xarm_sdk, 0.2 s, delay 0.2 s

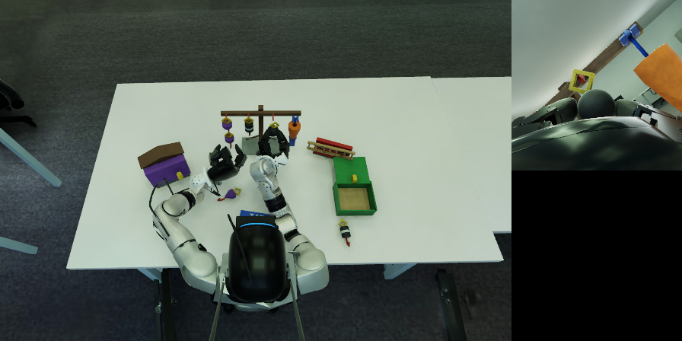R 439 -53 208, 89 1 46, 32 -74 -60, 36, tips -30 65 129, -30 108 124, -56 44 53. L 420 94 153, 100 -2 -9, -2 -100 3, 47, tips 27 55 123, 31 114 125, 53 41 49. Camera -126 -10 995, 48 1 -88, 0 -100 -2
right.set_servo_cartesian([438.7, -53.2, 208.0, -52.5, -41.3, -116.0])
right.set_gripper_position(318)
right.move_thumb(-29.5, 64.5, 129.1)
right.move_index(-30.2, 107.8, 123.9)
right.move_middle(-56.1, 43.8, 53.1)
left.set_servo_cartesian([420.5, 94.0, 153.3, 161.7, -84.6, 17.1])
left.set_gripper_position(423)
left.move_thumb(26.7, 54.5, 123.2)
left.move_index(31.2, 113.8, 125.1)
left.move_middle(52.8, 40.5, 48.7)

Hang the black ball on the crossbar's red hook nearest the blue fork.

right.set_servo_cartesian([434.8, -46.7, 219.5, -48.9, -41.2, -117.5])
right.set_gripper_position(197)
right.move_index(-30.3, 108.1, 124.0)
left.set_servo_cartesian([420.4, 93.9, 153.3, 161.4, -84.5, 17.4])
left.set_gripper_position(470)
left.move_thumb(26.4, 55.3, 123.1)
left.move_index(31.0, 113.0, 125.0)
